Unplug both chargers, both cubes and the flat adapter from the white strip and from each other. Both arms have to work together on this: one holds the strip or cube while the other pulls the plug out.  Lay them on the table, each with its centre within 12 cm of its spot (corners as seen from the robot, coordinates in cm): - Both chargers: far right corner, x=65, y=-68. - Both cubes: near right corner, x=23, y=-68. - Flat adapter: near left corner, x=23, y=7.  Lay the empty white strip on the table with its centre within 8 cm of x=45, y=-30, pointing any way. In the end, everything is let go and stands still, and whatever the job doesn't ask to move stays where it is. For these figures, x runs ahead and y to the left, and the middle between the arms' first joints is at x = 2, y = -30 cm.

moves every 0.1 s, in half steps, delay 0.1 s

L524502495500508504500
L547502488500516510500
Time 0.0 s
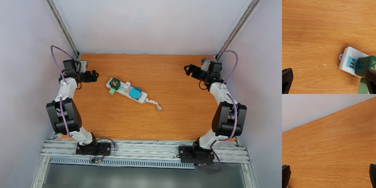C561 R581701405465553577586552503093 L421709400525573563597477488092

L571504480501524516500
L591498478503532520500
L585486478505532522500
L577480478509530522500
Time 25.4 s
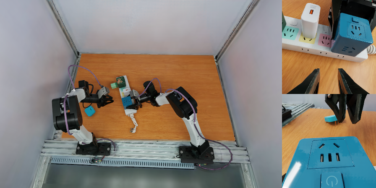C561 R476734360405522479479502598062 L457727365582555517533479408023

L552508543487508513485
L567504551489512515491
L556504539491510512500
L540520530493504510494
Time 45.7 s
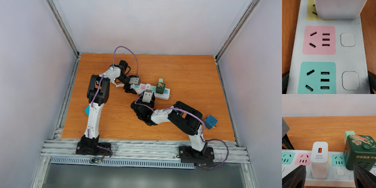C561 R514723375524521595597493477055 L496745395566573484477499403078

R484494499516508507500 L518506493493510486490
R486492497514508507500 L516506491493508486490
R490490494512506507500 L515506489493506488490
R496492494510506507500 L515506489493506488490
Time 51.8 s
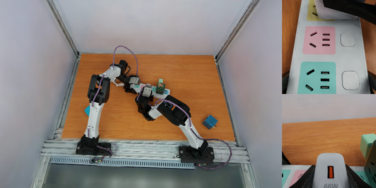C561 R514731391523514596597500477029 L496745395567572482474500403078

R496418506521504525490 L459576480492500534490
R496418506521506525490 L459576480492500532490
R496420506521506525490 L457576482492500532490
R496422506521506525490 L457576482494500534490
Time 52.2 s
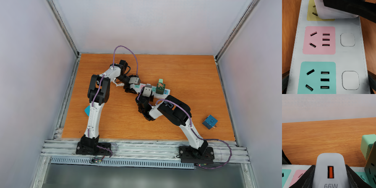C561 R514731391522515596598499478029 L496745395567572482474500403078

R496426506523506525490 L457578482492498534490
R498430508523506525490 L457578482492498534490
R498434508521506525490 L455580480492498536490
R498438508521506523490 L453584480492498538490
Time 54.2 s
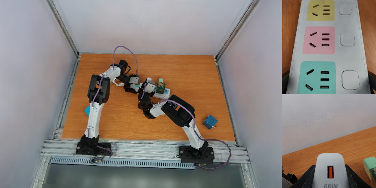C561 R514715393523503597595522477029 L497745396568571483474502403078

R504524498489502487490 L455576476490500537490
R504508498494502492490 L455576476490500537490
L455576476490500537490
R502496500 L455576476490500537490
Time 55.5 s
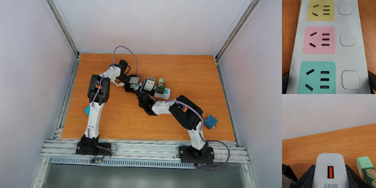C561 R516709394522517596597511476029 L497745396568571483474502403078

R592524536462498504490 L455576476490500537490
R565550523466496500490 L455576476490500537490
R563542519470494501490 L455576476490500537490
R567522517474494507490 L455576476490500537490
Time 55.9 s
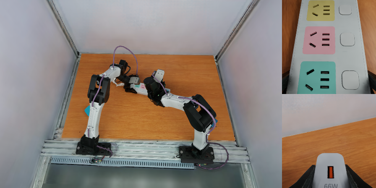C561 R530709400523532592596508473029 L497745396568571483474502403078

R579512522476494509490 L455576476490500537490
R569502521482498509490 L455576476490500537490
R569504521482496509490 L455576476490498537490
R567510521478494507490 L455576476490500537490
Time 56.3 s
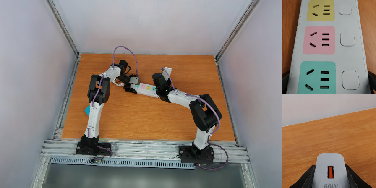C561 R541713403522544587596506473029 L497745396568571483474502403078

R575512524476494507490 L455576476490500537490
R565502521482496507490 L455576476490500537490
R565494525484496507490 L455576476490500537490
R560486531486492507490 L455576476490500537490
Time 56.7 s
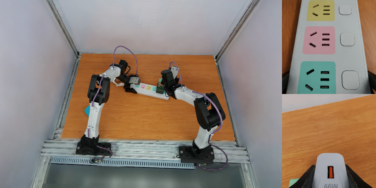C561 R553719404521556580596504472029 L497745396568571483474502403078

R568482539484492509490 L455576476490500537490
R558474537490494506490 L455576476490500537490
R562482537488494507490 L455576476490500537490
R560496535484492505490 L455576476490500537490
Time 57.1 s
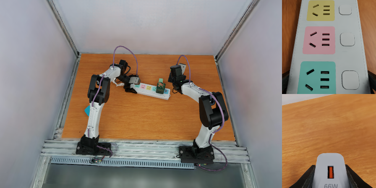C561 R564720408519564574596504472029 L497745396568571483474502403078

R570504539480490505490 L455576476490500537490
R562508535482492505490 L455576476490500537490
R566518531480494503490 L455576476490500537490
R563524527476492503490 L455576476490500537490
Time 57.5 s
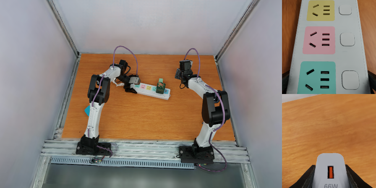C561 R575720412517571569596504473029 L497745396568571483474502403078

R572522535474492503490 L455576476490498537490
R560516531480492503490 L455576476490500537490
R569518527480494503490 L455576476490500537490
R567522523476492505490 L455576476490500537490
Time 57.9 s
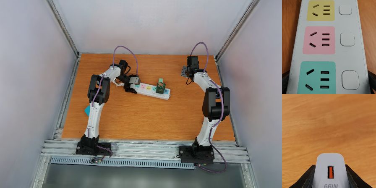C561 R585723416515578561596502473029 L497745396568571483474502403078

R578524530474492505490 L455576476490500537490
R565520527480494505490 L455576476490500537490
R569526519478494503490 L455576476490500537490
R565530517476492503490 L455576476490500537490
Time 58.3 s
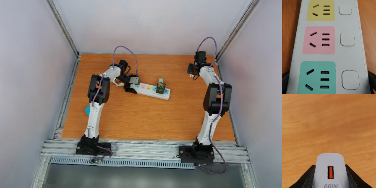C561 R596725420514584553597501474029 L497745396568571483474502403078

R575530526474492505490 L455576476490500537490
R559526519480494505490 L455576476490500537490
R555540509482496505490 L455576476490500537490
R540546502484494505490 L455576476490500537490
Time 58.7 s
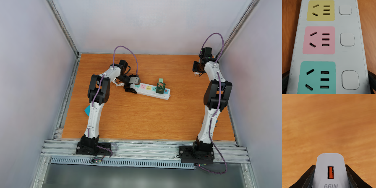C561 R606729424512589545597499475029 L497745396568571483474502403078

R537546514490494504490 L455576476490500537490
R531542519494494504490 L455576476490500537490
R529528513 L455576476490500537490
R527520513 L455576476490500537490
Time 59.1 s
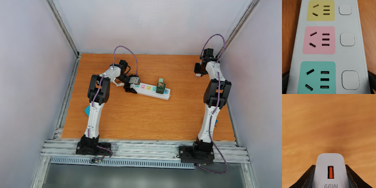C561 R610736425510591539597499478029 L497745396568571483474502403078

R521516515 L455576476490500537490
R519516517 L455576476490500537490
R517520515 L455576476490500537490
R519520517 L455576476490500537490
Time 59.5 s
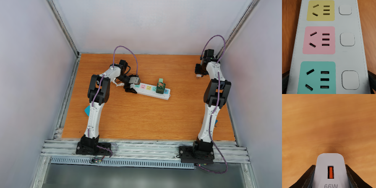C561 R611739425510592538598499478029 L497745396568571483474502403078

R521516519 L455576476490500537490
R523514523 L455576476490500537490
R521514521 L455576476490500537490
R519514519 L455576476490500537490
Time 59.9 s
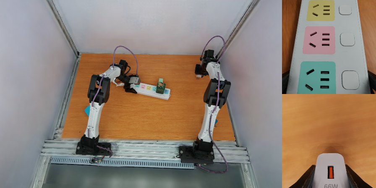C561 R612740426509592538598499478029 L497745396568571483474502403078

R517514515 L455576476490500537490
R517514513 L455576476490500537490
R517514513 L455576476490500537490
R517514513 L455576476490500537490
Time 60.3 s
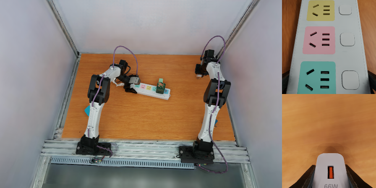C561 R612740427509592538598499479029 L497745396568571483474502403078

R515514511 L455576476490500537490
R510516506 L455576476490500537490
R504516500 L455576476490500537490
R502516496 L455576476490500537490
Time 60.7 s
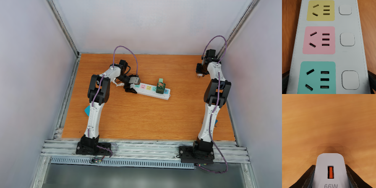C561 R614740429509591541598500478029 L497745396568571483474502403078

R500516494 L455576476490500537490
R500516494 L455576476490500537490
R500516494 L455576476490500537490
R494510494496500500505 L455576476490500537490
R490506493496500502500 L455576476490500537490
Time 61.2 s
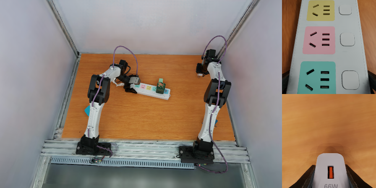C561 R614740429509591541598500479029 L497745396568571483474502403078

R490506493496500502522 L455576476490500537490
R490508493496500502522 L455576476490500537490
R490506493496500502516 L455576476490500537490
R490490496 L455576476490500537490
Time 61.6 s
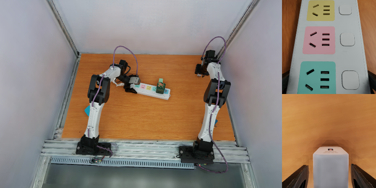C561 R614743428508591540598500479049 L497745396568571483474502403078

R490480498 L455576476490500537490
R490478498 L455576476490500537490
R491458488 L455576476490500537490
R493436476 L455576476490500537490
R472408459 L455576476490500537490
R447378447 L455576476490500537490
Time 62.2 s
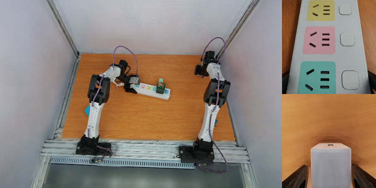C561 R614744427508592538598500479049 L497745396568571483474502403078

R424380456504500498500 L455576476490500537490
R406402469506500496500 L455576476490500537490
R397438475 L455576476490500537490
R427476474496504496500 L455576476490500537490
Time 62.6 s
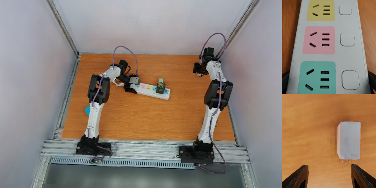C561 R603730422507591540598501481049 L497745396568571483474502403078

R439480475498508496506 L455576476490500537490
R443468477500510494506 L455576476490500537490
R431464473500510494505 L455576476490500537490
R445456481504508494500 L455576476490500537490
